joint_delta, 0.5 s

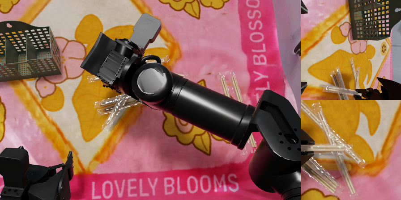R joints -68 -6 84 -68 -148 -5 -85, 532 33 57, 18 -11 -98, -53 -85 0, 9. L joints 25 11 14 -160 32 83 8, 354 229 93, 78 -13 -61, -13 -99 3, 105. Camera 206 -1 952, 29 -1 -96, -3 -100 0

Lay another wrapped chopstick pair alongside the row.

R482384526396473601538491
